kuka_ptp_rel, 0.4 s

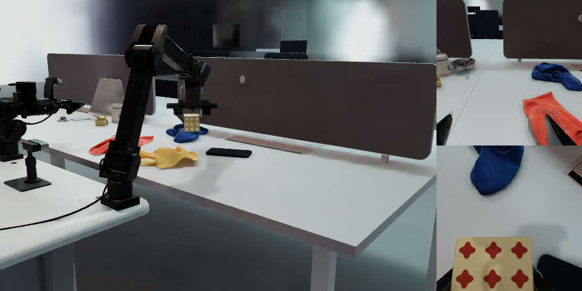R joints 19 112 92 -33 -16 -23, 472 -88 111, 42 45 -79, 72 -70 -2, 54. L joints 1 1 0 4 1 0, 246 294 163, 100 -1 -1, -1 -100 1, 88. Camera -553 -1076 373, 74 63 -24, 64 -76 0

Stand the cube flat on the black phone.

R: PTP_REL {A1 -0.08, A2 -0.01, A3 -0.04, A4 0.04, A5 -0.11, A6 -0.08}
R: GRIP(12.9)
